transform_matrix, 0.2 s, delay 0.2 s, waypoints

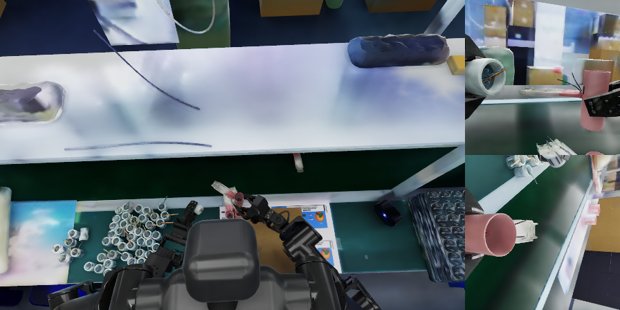R 343 -53 179, 57 70 -43, 77 -64 -1, 39. L 318 127 222, 91 -37 -17, -18 0 -98, 31. Camera 23 -37 1330, 42 0 -91, -3 -100 -2
right matrix: 0.283 0.770 0.572 0.343 0.327 -0.638 0.697 -0.053 0.902 -0.010 -0.432 0.179; gripper: 0.039
left matrix: -0.367 -0.184 0.912 0.318 -0.928 0.004 -0.372 0.127 0.064 -0.983 -0.172 0.222; gripper: 0.031

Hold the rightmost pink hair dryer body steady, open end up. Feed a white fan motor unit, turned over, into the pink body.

right matrix: 0.226 0.848 0.480 0.380 0.363 -0.531 0.766 -0.029 0.904 0.002 -0.428 0.190; gripper: 0.000
left matrix: -0.495 0.359 0.791 0.338 -0.646 0.457 -0.612 0.069 -0.581 -0.814 0.006 0.268; gripper: 0.000
